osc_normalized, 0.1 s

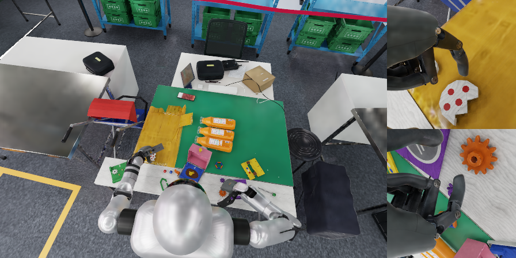R 273 -244 53, 0 2 -100, 49 87 2, 36, tips 16 98 123, 8 134 140, -4 97 79, -24 102 82, -45 98 76. L 488 291 58, 9 -30 -95, -100 -5 -7, 72, tips -7 -70 136, -7 -151 145, -11 -95 78, -31 -98 78, -52 -94 71. Camera -85 -23 1341, 54 2 -84, 8 -100 3

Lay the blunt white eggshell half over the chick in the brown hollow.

[0.000, 0.000, 0.000, 0.000, 0.000, 0.000, 0.27, 0.000, 0.000, 0.000, 0.000, 0.006, 0.002, 0.000, 0.000, 0.000, 0.000, 0.000, 0.000, 0.000, 0.000, 0.000, 0.028, 0.004, -0.063, 0.000, 0.000, 0.000, -0.43, 0.000, 0.000, 0.000, 0.000, 0.000, 0.000, 0.000, 0.000, 0.000, 0.000, 0.000, 0.000, 0.000, 0.000, 0.000]
